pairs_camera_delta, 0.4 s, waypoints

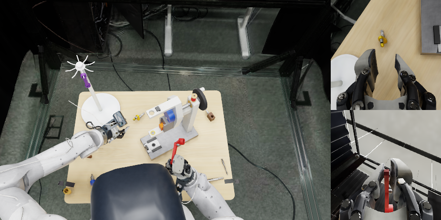R 19 169 832, -38 -48 -79, 90 1 -43, 8. L -192 71 1246, 61 -30 73, 55 83 -12, 31. Camera 1255, 2 -44 -90

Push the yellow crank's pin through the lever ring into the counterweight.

R: position x=+0 y=+0 z=+0 rotation rx=+0.0 ry=+0.0 rz=+0.0 grip=-8 | L: position x=-2 y=-3 z=+41 rotation rx=-3.5 ry=-5.3 rz=-2.3 grip=-1
